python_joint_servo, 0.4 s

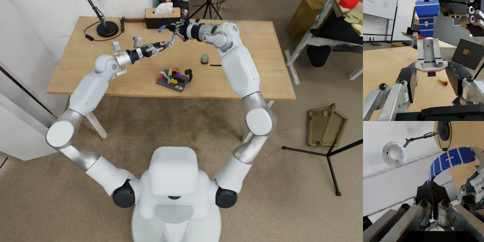R joints -100 -70 86 49 -108 -18 45, 668 44 306, 52 82 -24, -37 -3 -93, 3. L joints 105 46 -86 -75 -138 22 34, 642 57 230, 48 -88 0, -82 -45 34, 38. Camera -131 -18 877, 48 -1 -88, 0 -100 1
right.servo_j([-1.746, -1.229, 1.493, 0.862, -1.881, -0.322, 0.787])
right.gripper.move(0.003)
left.servo_j([1.835, 0.799, -1.493, -1.304, -2.408, 0.381, 0.595])
left.gripper.move(0.038)

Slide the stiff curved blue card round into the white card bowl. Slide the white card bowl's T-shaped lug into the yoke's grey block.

right.servo_j([-1.740, -1.169, 1.504, 0.979, -1.823, -0.229, 0.681])
right.gripper.move(0.000)
left.gripper.move(0.026)
